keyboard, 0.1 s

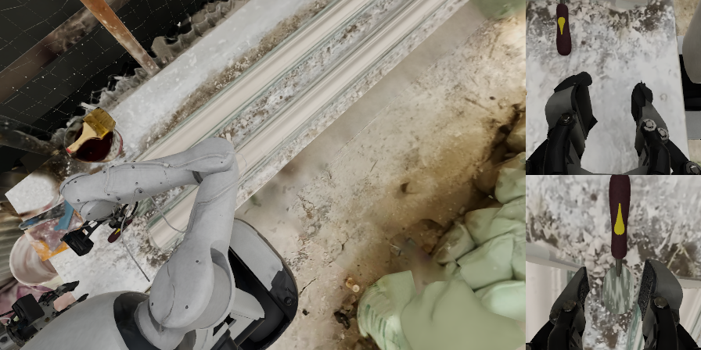R -480 774 -44, -26 91 -31, -76 0 65, 51. L -561 744 -251, 61 58 54, 67 0 -74, 37. Camera 859, 0 99 14, 100 0 0

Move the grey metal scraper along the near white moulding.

R> a2 f7 s2 x1 L> x1
